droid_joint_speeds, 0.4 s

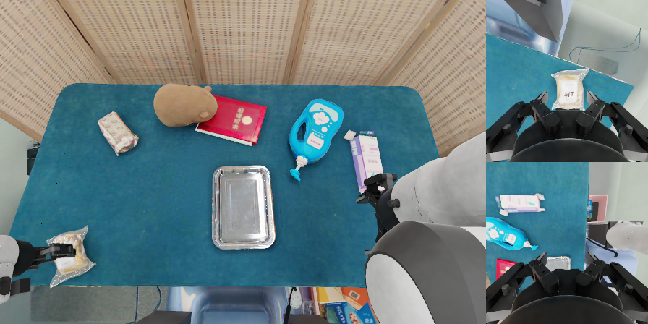R joints 0 -40 1 -153 1 112 46, 327 -242 307, -2 0 -100, -100 0 2, 85. L joints -2 -17 51 -167 29 153 137, 253 468 99, 0 0 -100, -34 94 0, 85. Camera 263 -15 760, 38 1 -93, 3 -100 0

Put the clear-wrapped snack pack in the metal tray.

[0.00, 0.00, 0.00, 0.00, 0.00, 0.00, 0.00, 0.00, -0.68, 0.69, 0.42, 0.02, -1.16, 0.56, 0.85, 0.00]
